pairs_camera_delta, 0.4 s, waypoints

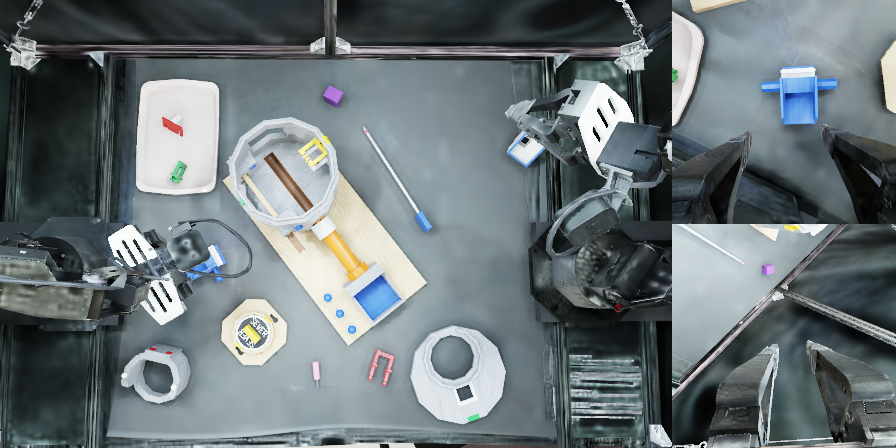R 216 -122 515, -59 -31 74, -67 -33 -67, 24. L -271 66 746, 13 -10 99, 50 87 3, 61. Camera 846, 2 -10 -99

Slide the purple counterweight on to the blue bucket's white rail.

R: position x=+0 y=+0 z=+0 grip=+1 | L: position x=+20 y=+3 z=+27 rotation rx=-9.8 ry=-4.5 rz=-0.7 grip=+1
